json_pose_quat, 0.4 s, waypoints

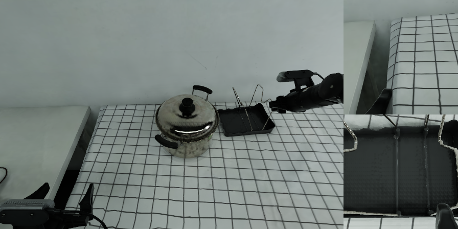R 446 -312 157, 58 5 -81, 8 -100 -1, 34. L 175 305 164, 95 5 -30, 1 -99 -11, 100. Camera 9 37 595, 69 3 -73, 0 -100 -4
{"right": {"position": [0.446, -0.312, 0.157], "rotation": [0.017, -0.951, -0.037, -0.306], "gripper": 0.034}, "left": {"position": [0.175, 0.305, 0.164], "rotation": [0.049, -0.805, 0.028, -0.590], "gripper": 0.100}}

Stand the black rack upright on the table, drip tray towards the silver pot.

{"right": {"position": [0.458, -0.308, 0.150], "rotation": [0.016, -0.948, -0.039, -0.316], "gripper": 0.033}}
